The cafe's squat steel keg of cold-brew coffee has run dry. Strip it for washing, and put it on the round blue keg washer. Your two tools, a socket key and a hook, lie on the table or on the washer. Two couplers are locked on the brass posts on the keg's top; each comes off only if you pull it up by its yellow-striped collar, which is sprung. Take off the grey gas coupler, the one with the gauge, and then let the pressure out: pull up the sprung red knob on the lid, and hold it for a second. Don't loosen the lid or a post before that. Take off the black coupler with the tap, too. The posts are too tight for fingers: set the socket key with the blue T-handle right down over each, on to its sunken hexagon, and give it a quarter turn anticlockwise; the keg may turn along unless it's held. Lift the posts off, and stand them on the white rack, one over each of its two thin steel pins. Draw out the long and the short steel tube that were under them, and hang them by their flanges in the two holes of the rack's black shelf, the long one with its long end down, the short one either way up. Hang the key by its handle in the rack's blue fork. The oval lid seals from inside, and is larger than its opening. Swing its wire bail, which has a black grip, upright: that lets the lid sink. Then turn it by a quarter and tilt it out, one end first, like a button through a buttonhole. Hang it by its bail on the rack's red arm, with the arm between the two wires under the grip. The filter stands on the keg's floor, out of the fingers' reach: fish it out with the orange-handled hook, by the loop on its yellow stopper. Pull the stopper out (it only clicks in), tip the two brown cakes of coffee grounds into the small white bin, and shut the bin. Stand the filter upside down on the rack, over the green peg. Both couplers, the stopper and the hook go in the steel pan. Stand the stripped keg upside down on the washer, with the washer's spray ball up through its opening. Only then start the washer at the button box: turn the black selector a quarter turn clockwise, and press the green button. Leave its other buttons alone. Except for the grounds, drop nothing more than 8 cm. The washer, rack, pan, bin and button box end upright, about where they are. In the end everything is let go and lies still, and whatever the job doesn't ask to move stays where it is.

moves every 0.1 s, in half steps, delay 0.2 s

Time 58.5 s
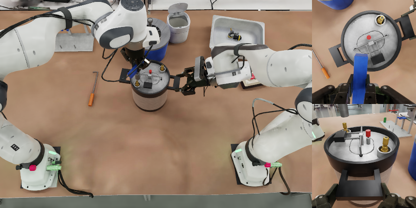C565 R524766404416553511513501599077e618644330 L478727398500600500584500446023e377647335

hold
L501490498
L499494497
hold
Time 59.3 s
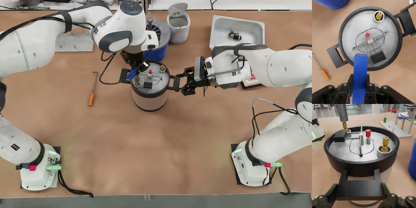C565 R524766404416553511513501599077e618644330 L478730397499600500583500444023e377647335

hold
L500506500
L498512499
L499512497
L500512500
L500512500
L500516500
L500514500
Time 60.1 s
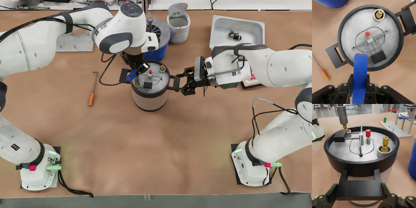C565 R524766404416553511513501599077e618644330 L478732397499600500583500444023e377647335

L502512501
L502512501
L502516501
L500514500
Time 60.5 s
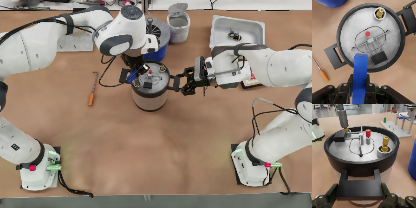C565 R524766404416553511513501599077e618644330 L478735397499600499583500444023e377647335

L500512500
L500512500
L500516500
L500512500
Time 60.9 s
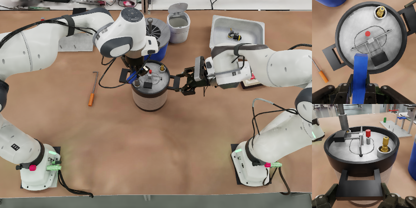C565 R524766404416553511513501599077e618644330 L478737397499600500583500444023e377647335

L502512501
L502512501
L500518500
L500512500
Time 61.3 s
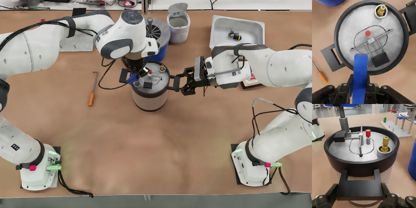C565 R524766404416553511513501599077e618644330 L478739397499600500583500444023e378647336

L500508500
L500500500
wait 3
L500500500500482500490
L500500500500464500490
L502500501500448500490
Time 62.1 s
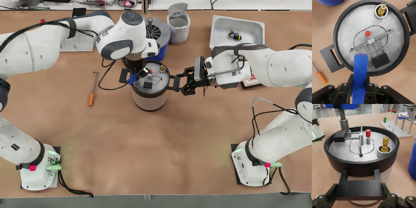C565 R524766404416553511513501599077e618644330 L478740397499600500586500449023e378647336

L502500501500434500490
L503500499500430500490
L504500500500430500490
L504500500500428500490
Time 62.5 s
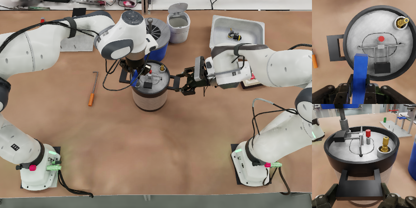C565 R524766404416553511513501599077e618644330 L478740397499600500600501492023e378647336

L504500500500428500490
L503500502500428500490
L503500502501428498490
L503500502501432498490
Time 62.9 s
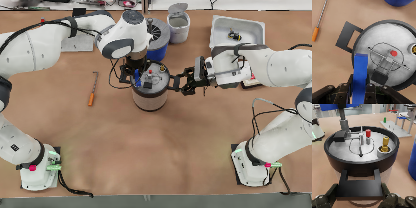C565 R524766404416553511513501599077e618644330 L478740397499600499590501545024e379647337

L503500502501436498490
L503500502501444498490
L505500503501454498490
L505500503501466498490
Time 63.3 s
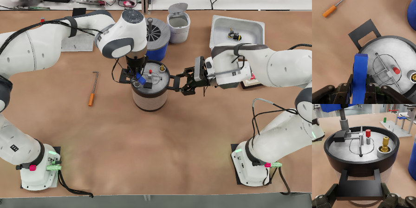C565 R524766404416553511513501599077e618644330 L478740397499600499559501581024e379648337

L505500503501474498490
L505500503501486498490
L505500503
L505500503
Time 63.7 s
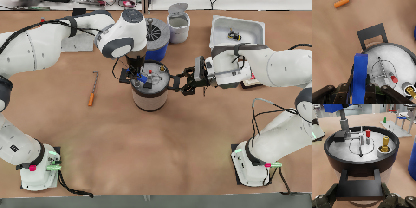C565 R524766404416553511513501599077e618644330 L478740397499600499544501590024e379648337

L503500502
L503500502
L503500502
L503500502
